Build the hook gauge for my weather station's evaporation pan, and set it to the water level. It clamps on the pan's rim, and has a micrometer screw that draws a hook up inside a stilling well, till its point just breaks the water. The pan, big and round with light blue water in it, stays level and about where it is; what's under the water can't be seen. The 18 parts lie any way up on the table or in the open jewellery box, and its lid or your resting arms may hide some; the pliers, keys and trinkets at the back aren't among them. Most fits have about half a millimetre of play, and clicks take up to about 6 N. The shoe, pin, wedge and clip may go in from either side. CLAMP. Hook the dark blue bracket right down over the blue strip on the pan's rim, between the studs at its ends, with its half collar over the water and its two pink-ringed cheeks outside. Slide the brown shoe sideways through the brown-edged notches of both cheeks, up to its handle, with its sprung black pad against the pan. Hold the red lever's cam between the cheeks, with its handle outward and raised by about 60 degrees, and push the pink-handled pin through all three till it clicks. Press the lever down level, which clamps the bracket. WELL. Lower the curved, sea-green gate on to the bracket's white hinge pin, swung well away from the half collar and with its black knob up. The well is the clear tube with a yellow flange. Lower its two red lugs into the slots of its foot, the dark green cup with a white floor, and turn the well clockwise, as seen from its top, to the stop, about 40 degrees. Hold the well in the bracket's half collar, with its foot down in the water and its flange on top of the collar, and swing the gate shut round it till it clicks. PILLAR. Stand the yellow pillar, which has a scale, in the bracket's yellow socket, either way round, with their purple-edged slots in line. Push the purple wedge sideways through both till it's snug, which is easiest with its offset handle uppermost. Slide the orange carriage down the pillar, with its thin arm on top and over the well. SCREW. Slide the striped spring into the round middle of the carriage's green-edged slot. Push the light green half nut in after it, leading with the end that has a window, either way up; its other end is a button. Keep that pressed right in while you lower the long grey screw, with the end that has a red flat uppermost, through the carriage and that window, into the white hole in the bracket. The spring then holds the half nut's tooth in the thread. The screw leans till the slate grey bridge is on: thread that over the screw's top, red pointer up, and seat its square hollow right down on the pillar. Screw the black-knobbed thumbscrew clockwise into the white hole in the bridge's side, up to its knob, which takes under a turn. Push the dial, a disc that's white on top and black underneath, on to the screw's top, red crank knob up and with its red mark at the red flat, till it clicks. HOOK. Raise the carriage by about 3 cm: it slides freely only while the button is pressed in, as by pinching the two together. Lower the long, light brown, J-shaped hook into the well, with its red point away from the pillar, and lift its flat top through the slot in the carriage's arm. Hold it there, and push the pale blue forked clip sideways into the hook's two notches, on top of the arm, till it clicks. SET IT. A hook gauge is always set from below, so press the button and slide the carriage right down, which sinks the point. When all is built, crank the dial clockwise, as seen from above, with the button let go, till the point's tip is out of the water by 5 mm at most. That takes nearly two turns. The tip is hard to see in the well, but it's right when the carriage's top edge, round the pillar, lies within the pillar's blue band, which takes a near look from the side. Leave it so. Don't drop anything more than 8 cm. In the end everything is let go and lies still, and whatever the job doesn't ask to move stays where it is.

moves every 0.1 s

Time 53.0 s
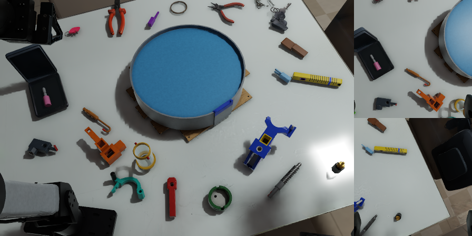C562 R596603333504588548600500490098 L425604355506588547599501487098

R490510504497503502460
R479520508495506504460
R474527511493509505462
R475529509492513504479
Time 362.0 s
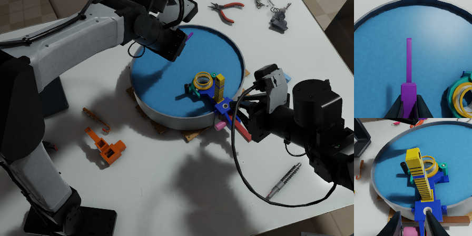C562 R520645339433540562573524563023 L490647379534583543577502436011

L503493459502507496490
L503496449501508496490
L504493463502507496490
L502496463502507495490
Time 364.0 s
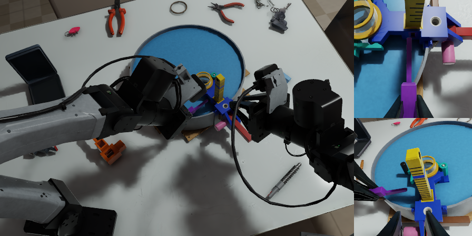C562 R520645339433540562573524564023 L495659340551578536558500418012

L502509497
L503509497
L503509497
L503508498
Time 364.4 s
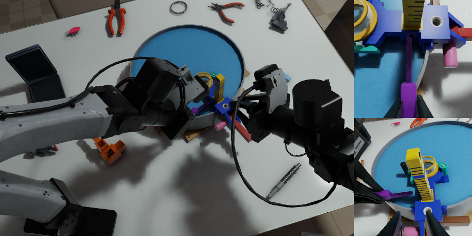C562 R520645339433540562573524564023 L496662341551578536557500418012

L501505497
L500502496
L500500496
L499500496
L499500497
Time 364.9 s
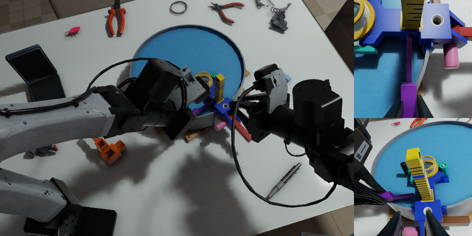C562 R520645339433540562573524564023 L497663341551579535557500418012

L499500497
L499501496
L498501496
L498501496
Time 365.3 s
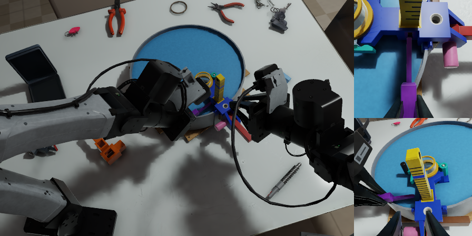C562 R520645339433540562573524564023 L497663341551578535557500418012

L499499498
L500498499
hold
hold
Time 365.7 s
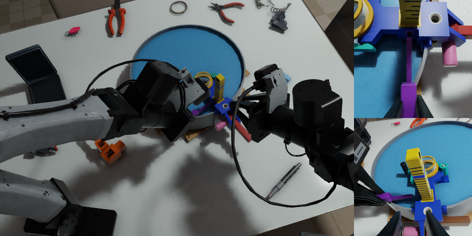C562 R520645339433540562573524564023 L497663340551578536557500418012

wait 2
L497489494499499499490
L494478488
L497485476496495500490
L503497470495492501490
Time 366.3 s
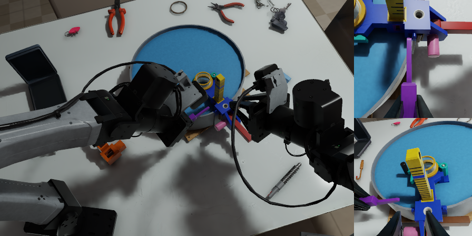C562 R520645339433540562573524564023 L496659333552579533557497418012

L504510468493489503490
L501520471493485505490
L500525475494483506490
L500526480496482506490
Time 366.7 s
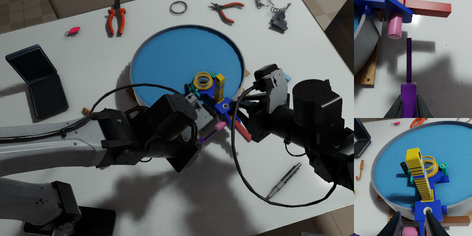C562 R520645339433540562573524564023 L500663320548582530562492422012

L497524489497484506490
L499522497499486505490
L502520502501488504490
L502521501501491505490
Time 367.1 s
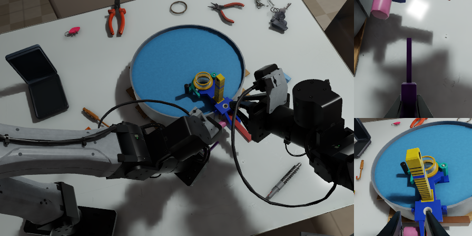C562 R520645339433540562573524564023 L502669316543585531569491428012

L500519502501492505490
L500516503502493504490
L500514503502494503490
L499513503502495504490
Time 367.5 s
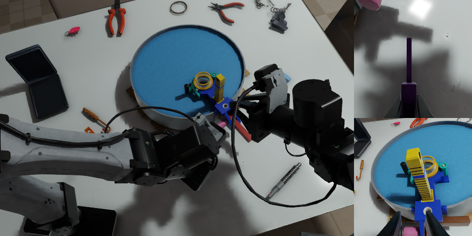C562 R520645339433540562573524564023 L503673315541585533572491431012

L498513503502495504490
L499513503502495504490
L499512503502496504490
L498509504502496504490
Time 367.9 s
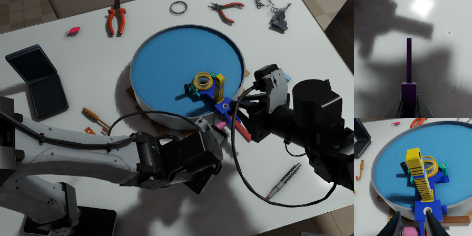C562 R520645339433540562573524564023 L504675314540586533574491433012

L498506505503497503490
L498504506503497503490
L497504506503498503490
L497505506503498503490
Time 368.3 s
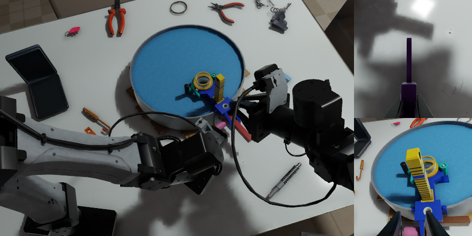C562 R520645339433540562573524564023 L504675314539586533574491434012

L497505506503498503490
L498503505502498503490
L499501504
L500499502
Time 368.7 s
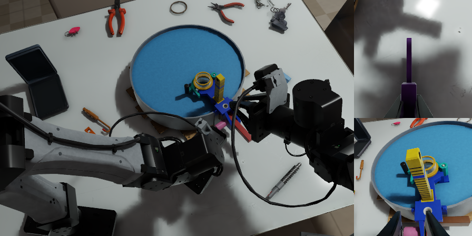C562 R520645339433540562573524564023 L503677315537586535575495435012

L501498501
L502498501
L503498501
L503498501
